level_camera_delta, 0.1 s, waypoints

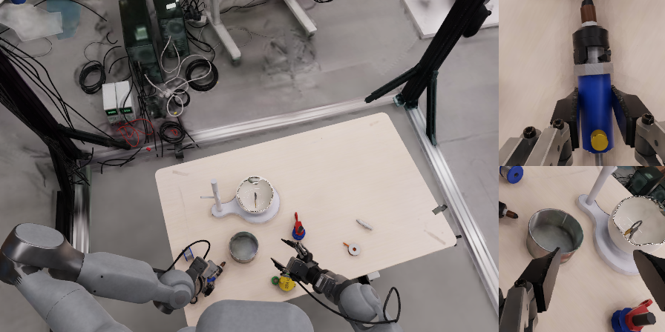R 113 1150 310, -59 52 61, 46 -41 79, 66. L -105 1298 244, 19 95 23, 77 0 -64, 26. Camera 1315, 2 89 46, 100 -2 0

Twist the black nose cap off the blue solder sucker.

R477500492499484490491 L504473503503506493474
